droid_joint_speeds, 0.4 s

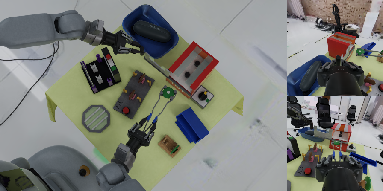R joints 24 53 -110 118 89 23 61, 523 -108 134, 87 19 -46, 28 -95 13, 35. L joints 0 -39 54 -76 -67 17 23, 681 113 181, 54 -66 -53, -77 -63 0, 19. Camera 361 -228 1448, 15 16 -98, 72 -69 0

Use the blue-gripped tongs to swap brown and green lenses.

[-0.44, 0.14, 0.21, -0.16, -0.45, 0.37, 0.53, 0.75, 0.00, 0.00, 0.00, 0.00, 0.00, 0.00, 0.00, 0.88]
